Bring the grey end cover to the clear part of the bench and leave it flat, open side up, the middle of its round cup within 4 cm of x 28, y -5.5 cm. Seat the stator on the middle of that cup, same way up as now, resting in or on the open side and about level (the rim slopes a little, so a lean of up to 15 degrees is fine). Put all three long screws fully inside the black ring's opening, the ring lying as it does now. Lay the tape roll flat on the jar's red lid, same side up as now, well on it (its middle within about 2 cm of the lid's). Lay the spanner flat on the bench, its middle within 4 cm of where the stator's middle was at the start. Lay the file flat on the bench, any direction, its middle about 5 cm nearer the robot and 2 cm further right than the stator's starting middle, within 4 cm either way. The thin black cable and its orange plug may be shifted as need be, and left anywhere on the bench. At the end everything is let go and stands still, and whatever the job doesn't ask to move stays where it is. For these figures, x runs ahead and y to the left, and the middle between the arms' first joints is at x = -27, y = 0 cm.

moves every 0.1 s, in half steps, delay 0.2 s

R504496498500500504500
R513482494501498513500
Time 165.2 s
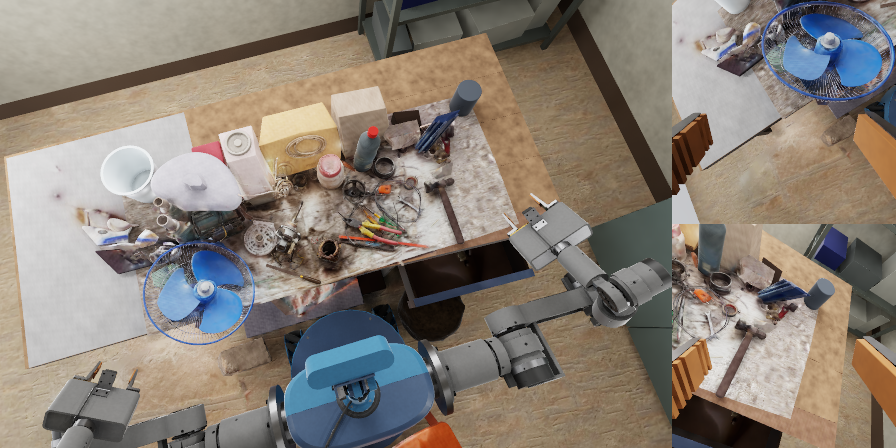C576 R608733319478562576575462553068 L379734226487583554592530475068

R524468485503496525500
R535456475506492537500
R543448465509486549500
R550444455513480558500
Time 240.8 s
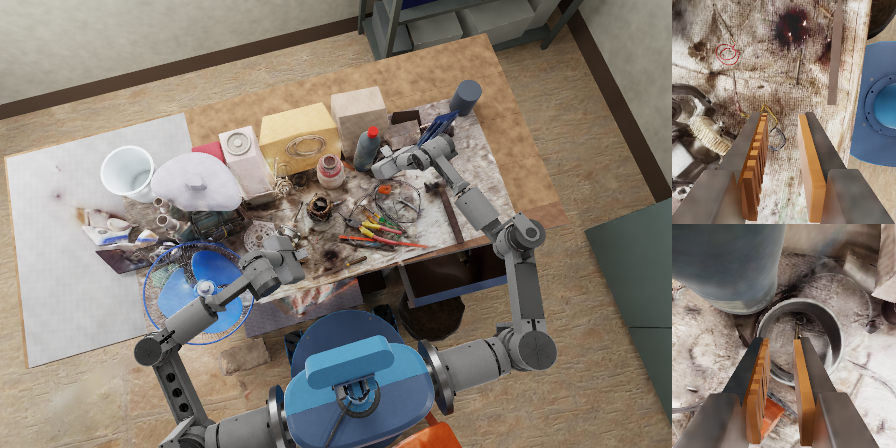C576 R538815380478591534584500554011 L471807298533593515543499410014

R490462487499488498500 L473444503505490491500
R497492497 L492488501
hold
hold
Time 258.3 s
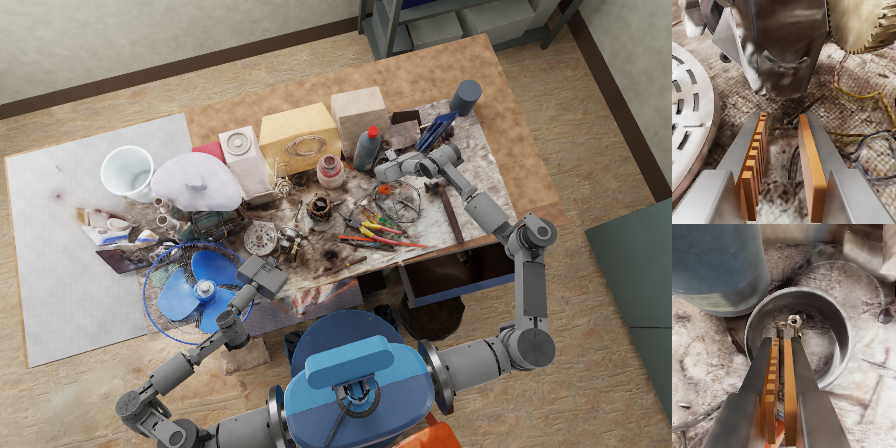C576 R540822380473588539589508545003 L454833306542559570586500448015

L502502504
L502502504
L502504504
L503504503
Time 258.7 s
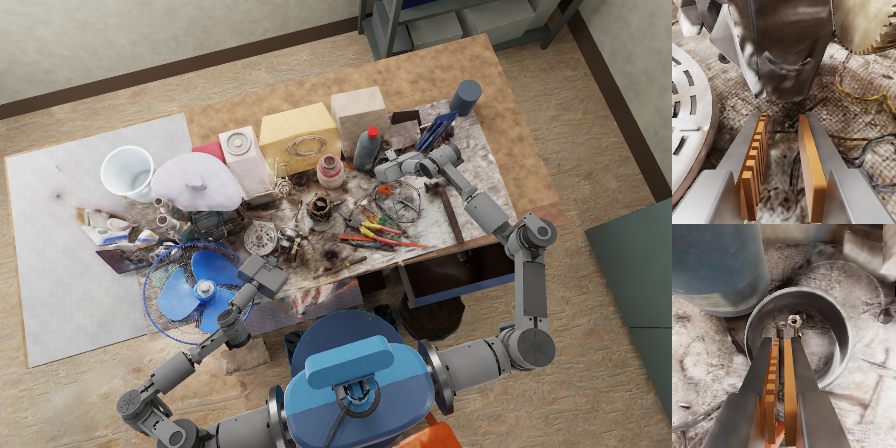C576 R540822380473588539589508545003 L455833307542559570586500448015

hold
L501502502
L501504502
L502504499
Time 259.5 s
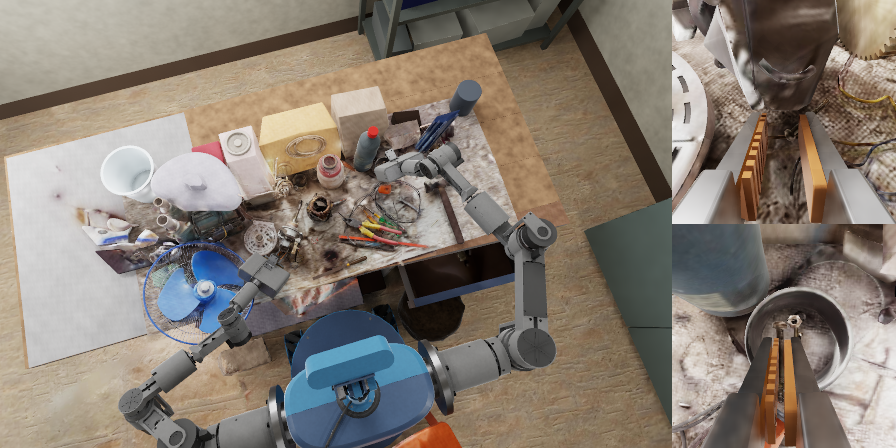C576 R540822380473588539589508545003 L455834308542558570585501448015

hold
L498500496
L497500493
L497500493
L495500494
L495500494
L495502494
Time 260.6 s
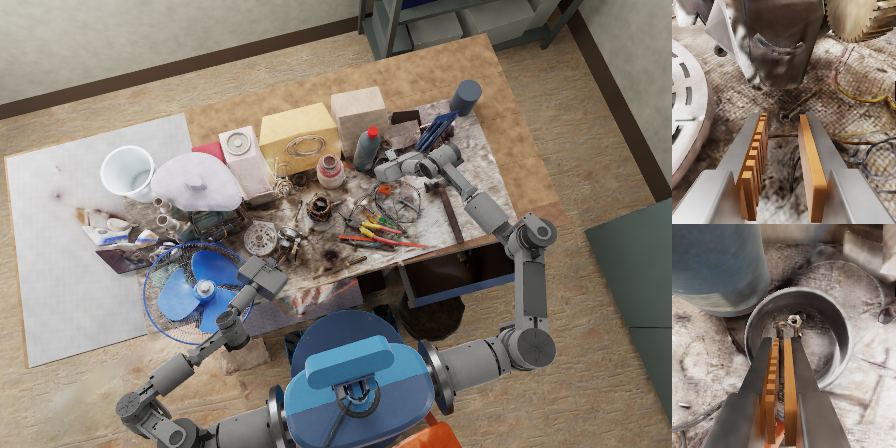C576 R540822380473588539589508545003 L454833305543558569585500448015

L493484490
L497496499
hold
hold
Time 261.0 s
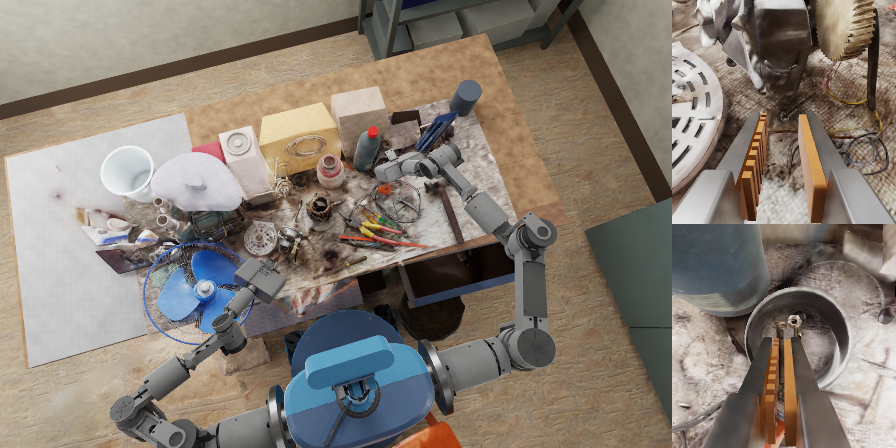C576 R540822380473588539589508545003 L453829303543558569585500448015

L500502500500508500500
L501502502500514500500
L501502502499510498500
L499502503501510497500
L499502503503514497500
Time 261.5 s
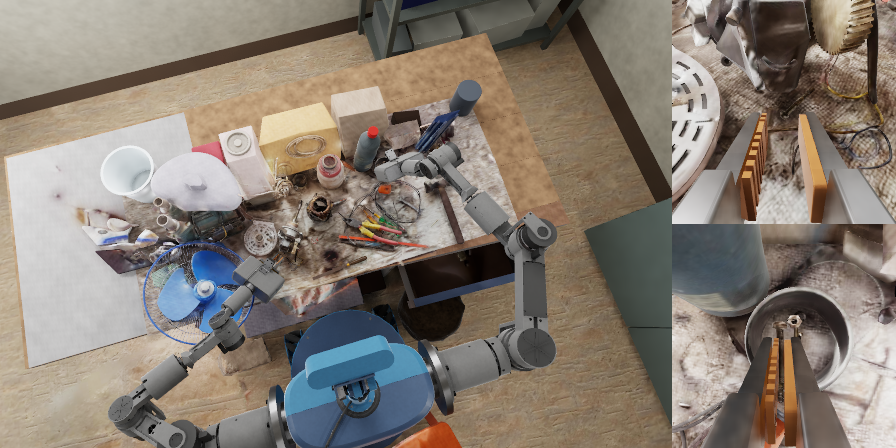C576 R540822380473588539589508545003 L453830303547558566581500442015

L500502500501508497500
L500502500501508497500
L499502503503514497500
L499502503498506496500
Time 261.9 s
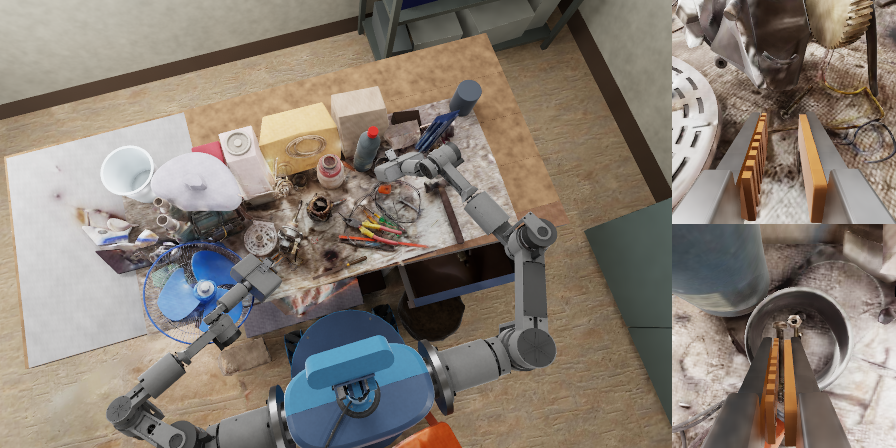C576 R540822380473588539589508545003 L453830303554557563575502434015

L501502502500504496500
L501502502505512496500
L499502503504512494500
L501502502503512492500
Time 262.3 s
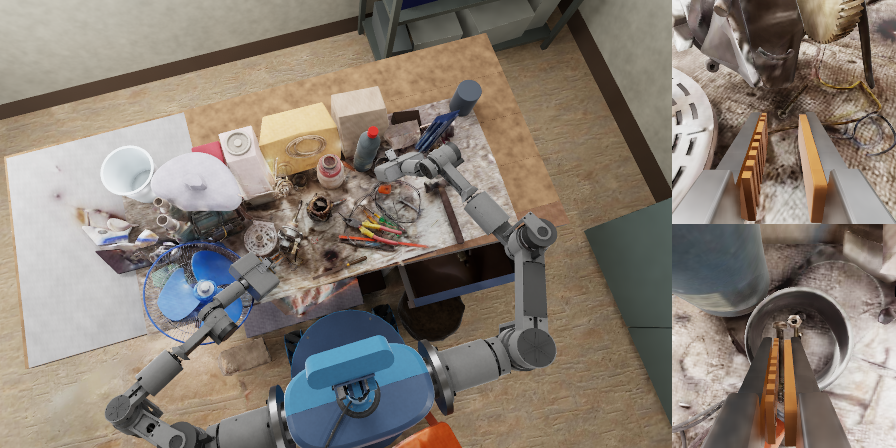C576 R540822380473588539589508545003 L453831304560554559570502428015

L501500502502510490500
L501500502500510491500
L501502502503506492500
L501500502504500489500
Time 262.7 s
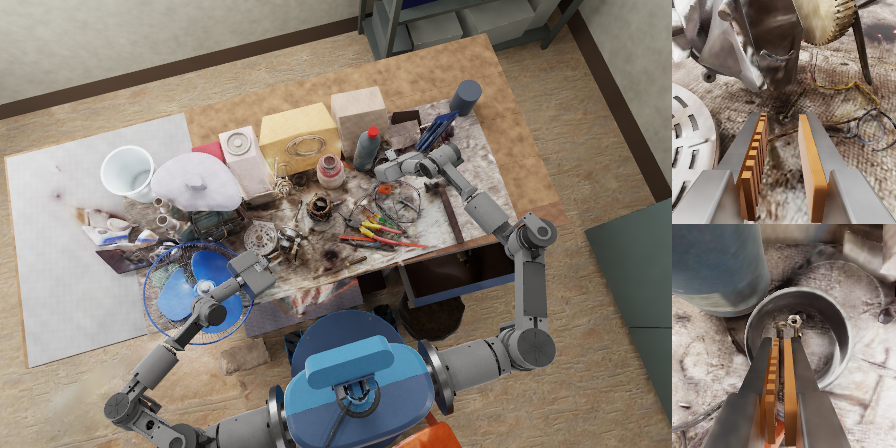C576 R540822380473588539589508545003 L452831304567549556564502423015

L499500503505498491500
L499502503505498491500
hold
hold
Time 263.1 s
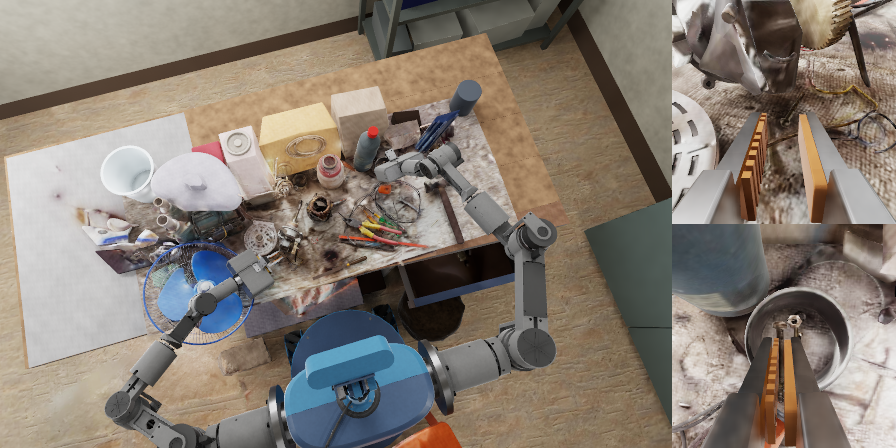C576 R540822380473588539589508545003 L452831305570542557562502422015

hold
hold
L502500499500500500493
L504500498500500500493
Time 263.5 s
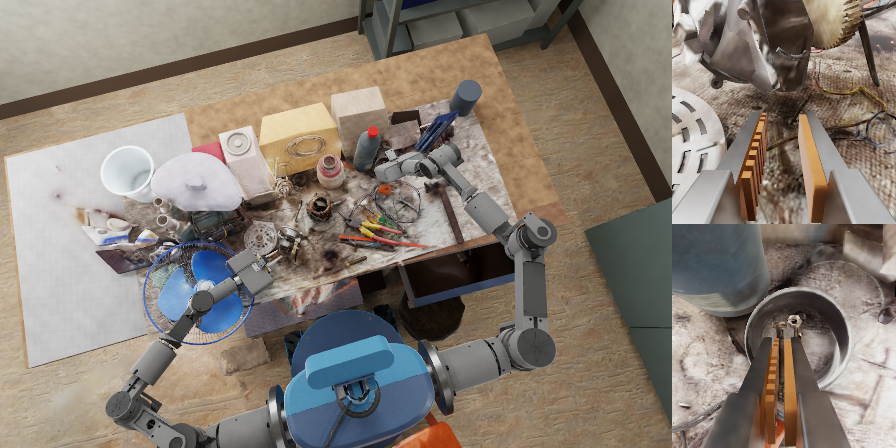C576 R540822380473588539589508545003 L452831306570541558563501422015

L504502498
L505502498
hold
L503500501500500500507
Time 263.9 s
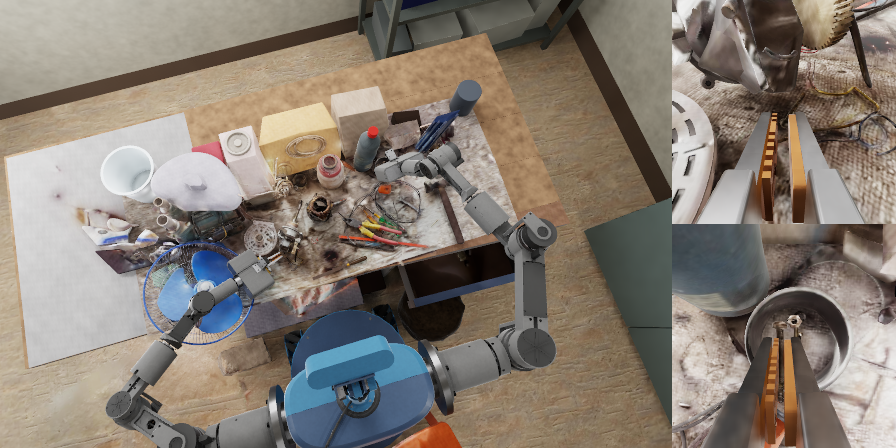C576 R540822380473588539589508545003 L453832305571541557563501422005

L504500500500500500507
L504502498
L504502498
hold
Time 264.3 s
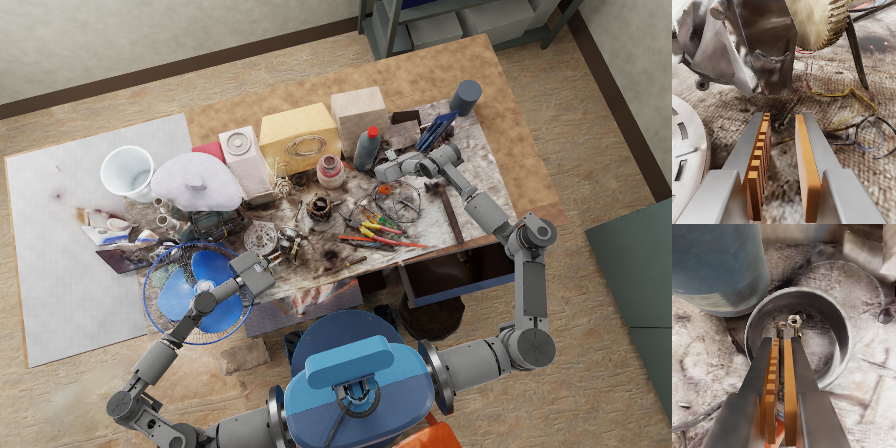C576 R540822380473588539589508545003 L454832305571541557563501422012

L503500501
L503500503
L503502503
L503502503
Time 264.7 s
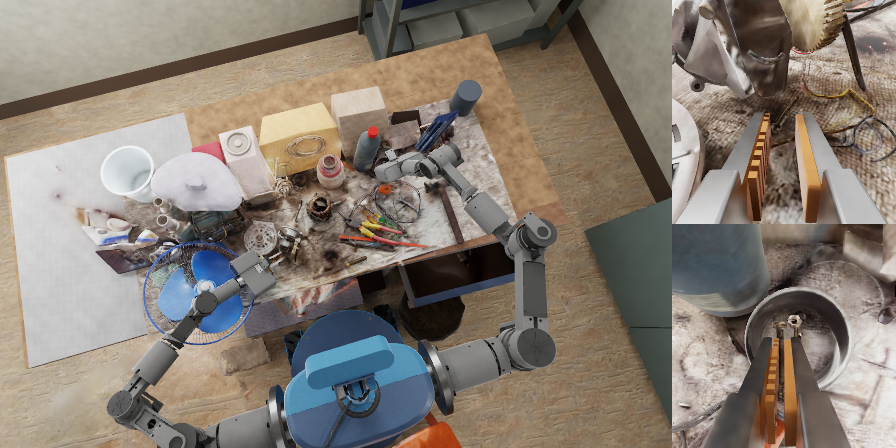C576 R540822380473588539589508545003 L455832305571541557562501422012

L503502503
hold
L503500501499502498500
L503500503
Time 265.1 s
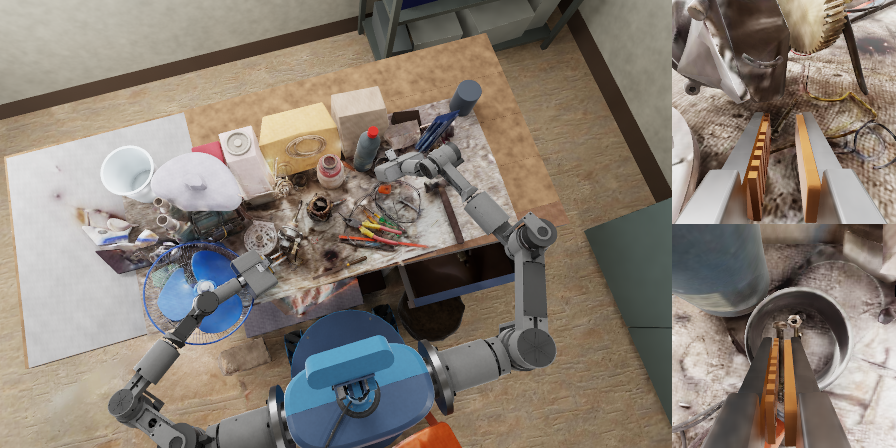C576 R540822380473588539589508545003 L455832305571541557562501422012

L505502502
L503502503
L503502503
hold
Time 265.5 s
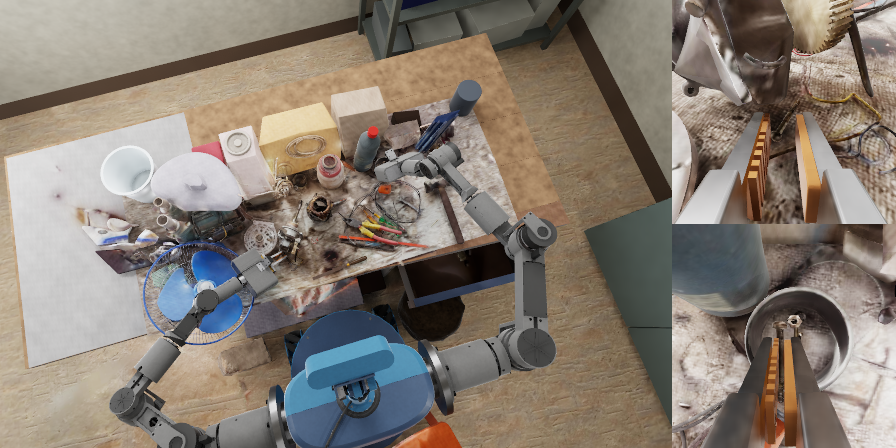C576 R540822380473588539589508545003 L456833306571541557562500422012

hold
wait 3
L499500503
L497500503
L497500503
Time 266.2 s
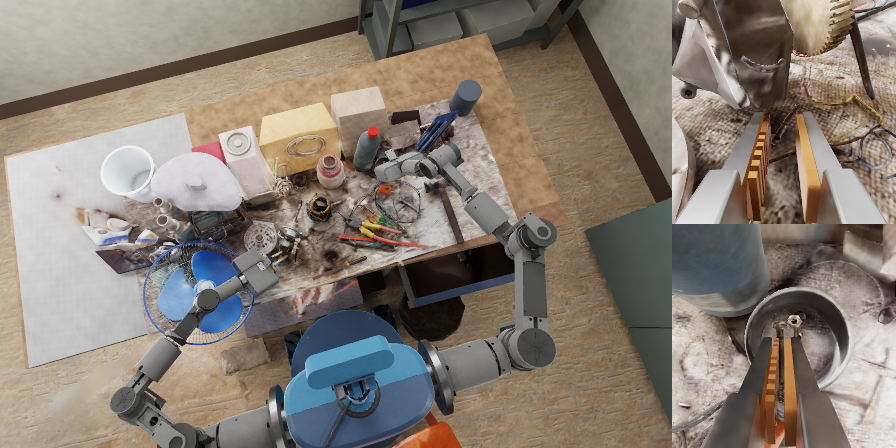C576 R540822380473588539589508545003 L456833306571541557562500422012

L497500503
hold
hold
hold
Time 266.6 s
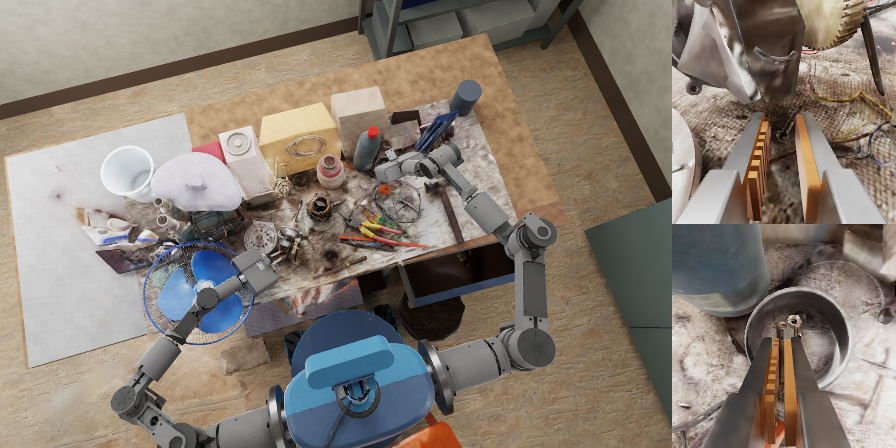C576 R540822380473588539589508545003 L456833307571541557562500422012

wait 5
L503500501
hold
L503502501
L503502503
L503502503
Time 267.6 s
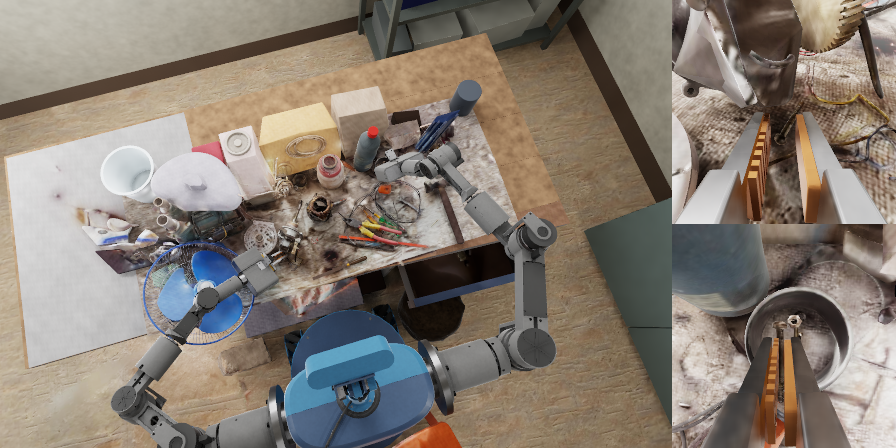C576 R540822380473588539589508545003 L456833307572541556562500422012

L503502503
hold
L503500501
L503502503
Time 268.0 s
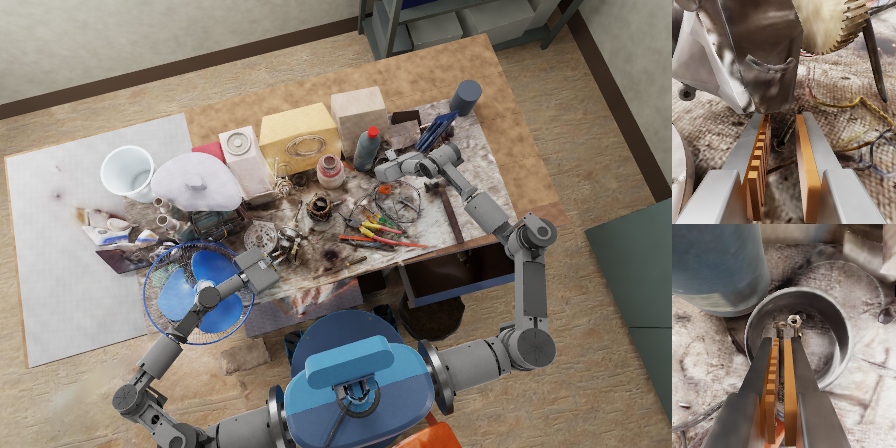C576 R540822380473588539589508545003 L457833307572541556562500421012

hold
hold
L500502500
L500504500
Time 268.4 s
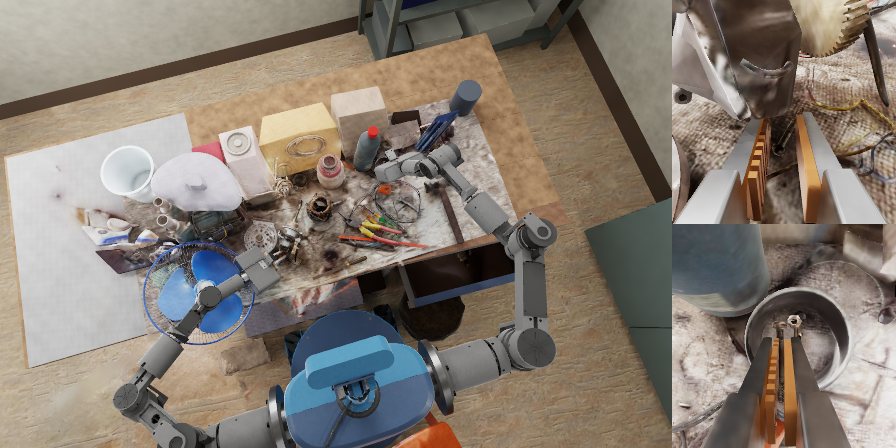C576 R540822380473588539589508545003 L457833308572541556562500421012

hold
L500504500
hold
L500502500
L500504500
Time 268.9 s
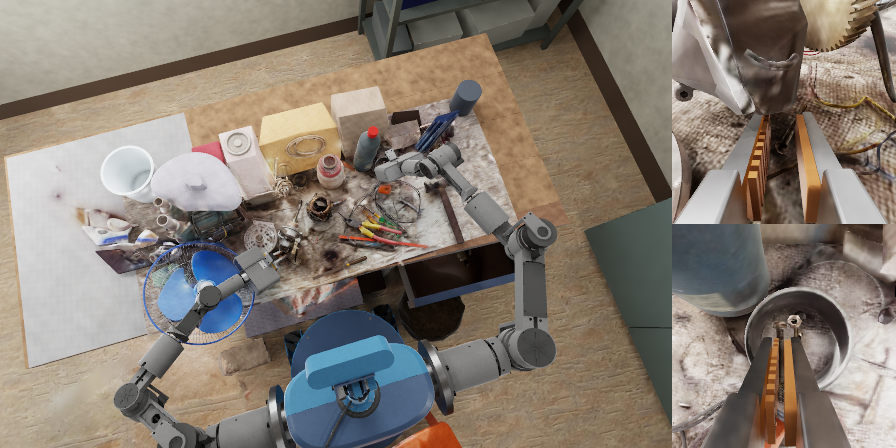C576 R540822380473588539589508545003 L457834308572541556562500421012

L500500500
L500500500
L500500500
L497498499
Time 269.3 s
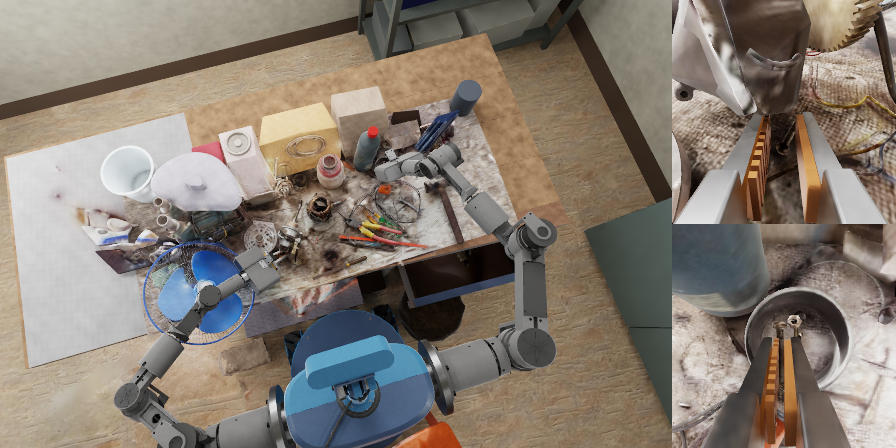C576 R540822380473588539589508545003 L457834308572541557562500422012

L497496499
hold
hold
hold
hold
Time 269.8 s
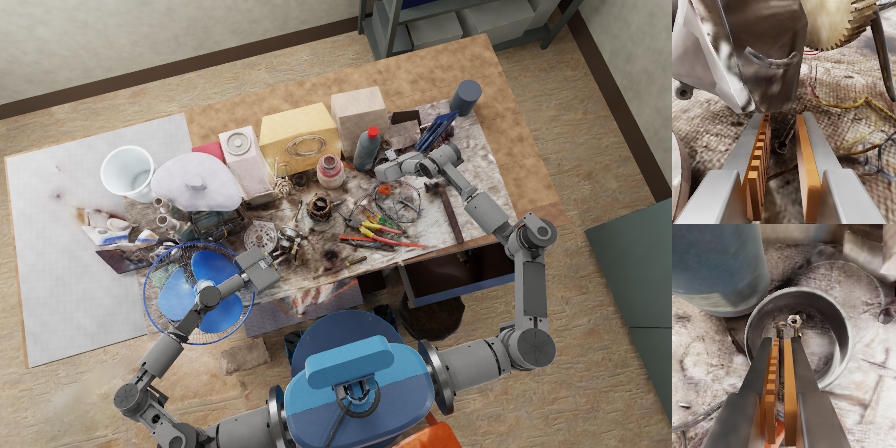C576 R540822380473588539589508545003 L457834308572541556562500422012

L500502500500500500489
L500502500500500500489
hold
hold
hold
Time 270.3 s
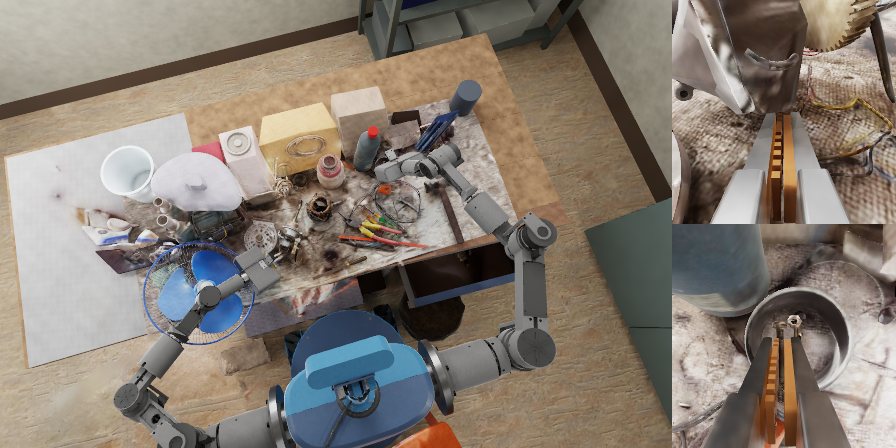C576 R540822380473588539589508545003 L457834308572541556562500422001

hold
L499498498
L497496497
L494494496
L494494496
L490494493
L489494490
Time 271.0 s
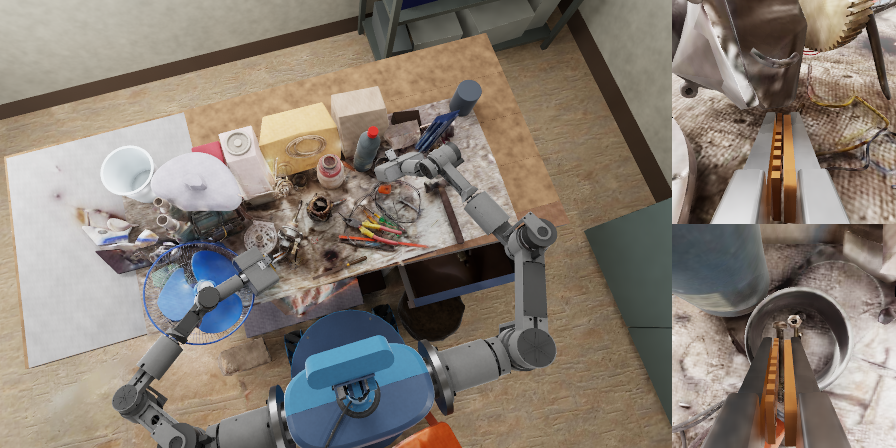C576 R540822380473588539589508545003 L456833307571541557562500422001

L490496493
L490496493
L490496493
L490498493
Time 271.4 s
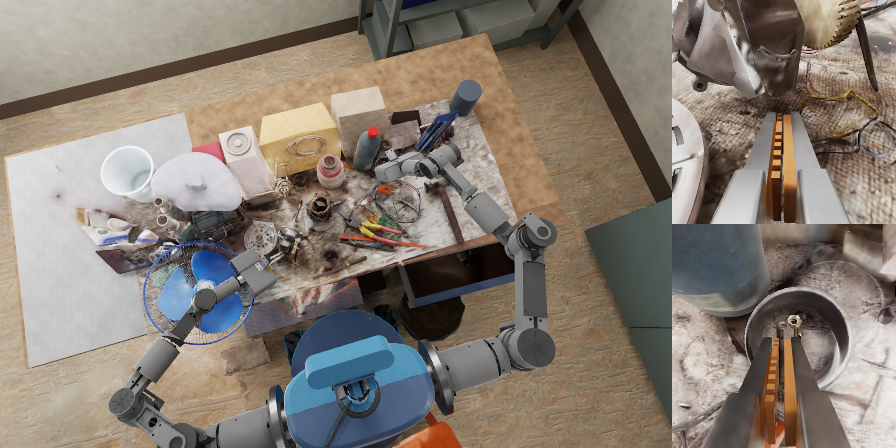C576 R540822380473588539589508545003 L454832306571541557562500422001

L492498493
L493498494
L494498496
L496500495
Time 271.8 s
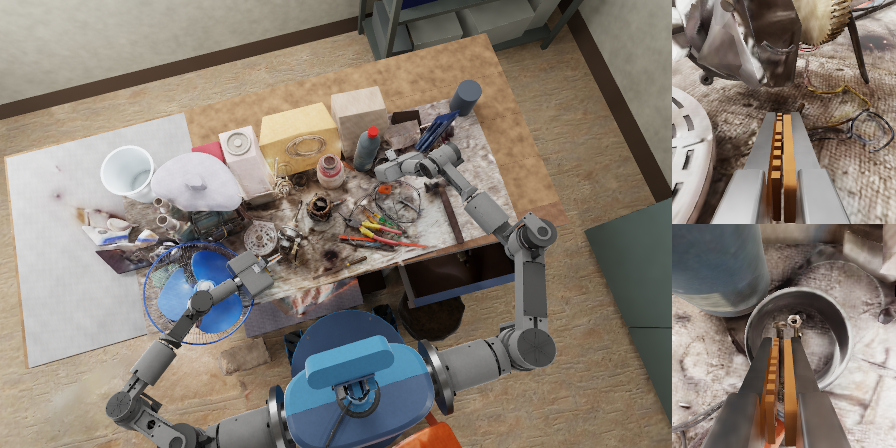C576 R540822380473588539589508545003 L452832304571541557562500422001

L496500495
L494498496
L494498496
L497500497
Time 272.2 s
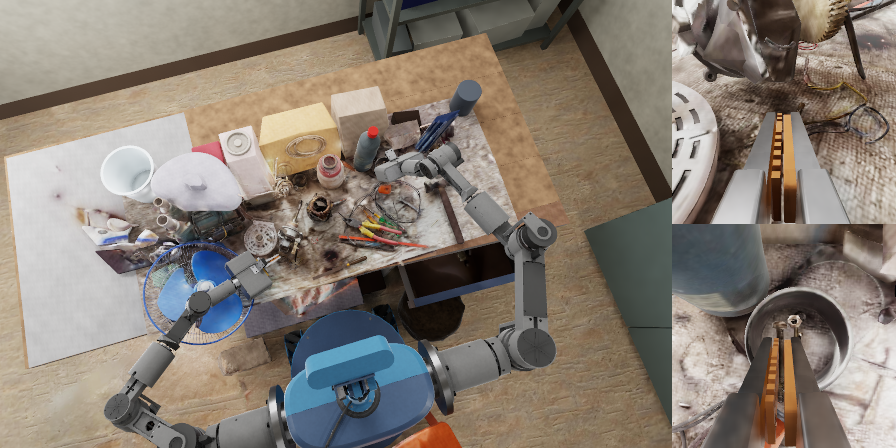C576 R540822380473588539589508545003 L451832303571541557562500422001

L497500497
L497498497
L497498497
L497498497
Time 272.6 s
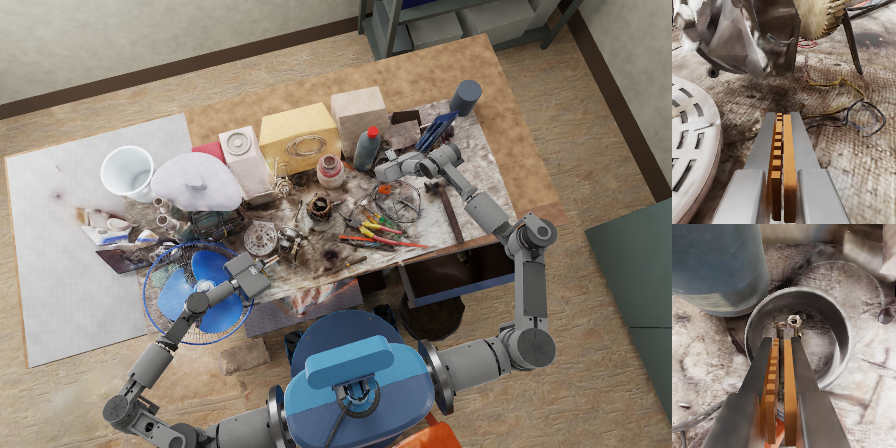C576 R540822380473588539589508545003 L450831303571541557562500422001

L497500497
L497500497
L497498497
L497498497
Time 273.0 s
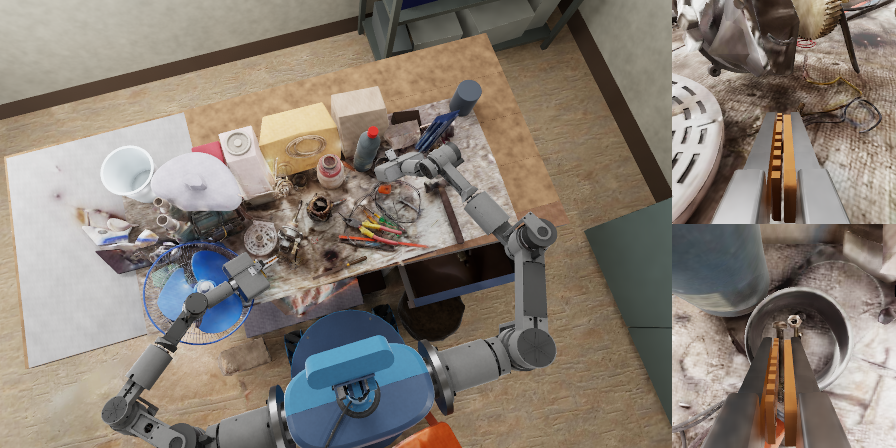C576 R540822380473588539589508545003 L449831302571541557562500422001

L497500497
hold
hold
hold
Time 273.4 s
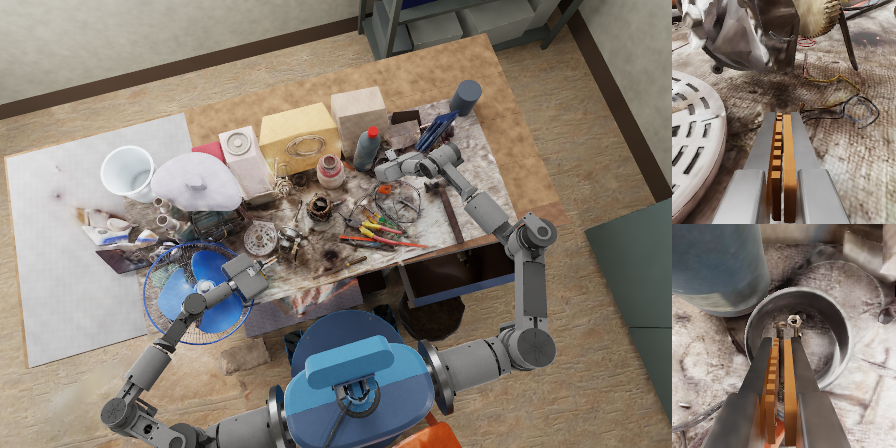C576 R540822380473588539589508545003 L449831302571541557562500422001

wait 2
L504494489494500507500
L505490478491498513500
L505488478494500516500
L511490482495500513500
L518494485496500511500
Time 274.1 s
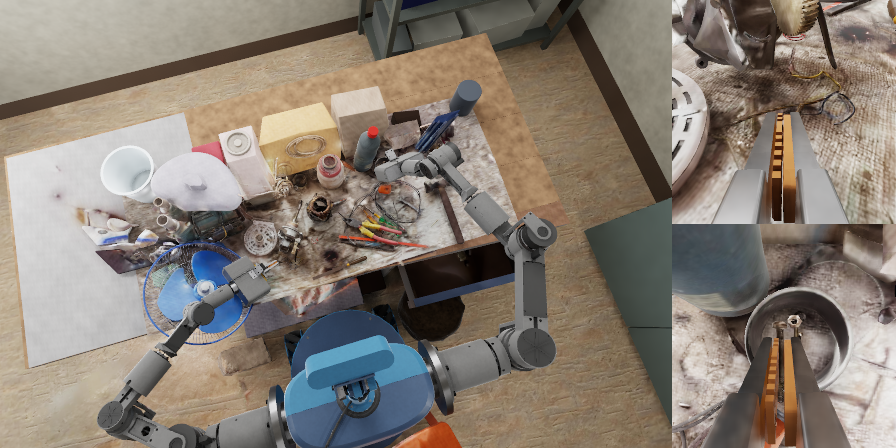C576 R540822380473588539589508545003 L450830298569548554563498422000

L519494485496500511500
L519494483495500509500
L516496486499500507500
L518498492498498505500
